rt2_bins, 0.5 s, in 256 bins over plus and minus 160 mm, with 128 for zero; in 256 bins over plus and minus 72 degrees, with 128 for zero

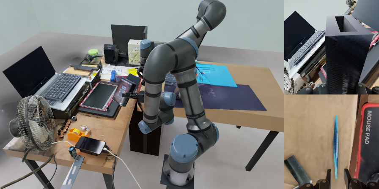R 307 -358 55, -1 -1 -100, 99 13 -1, 26. L 370 -40 149, 92 -26 -30, -39 -65 -65, 34. Camera 73 807 899, 17 -75 -64, -98 -22 0

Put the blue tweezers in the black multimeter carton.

0 128 128 127 128 128 128 180 128 128 128 128 128 128 211
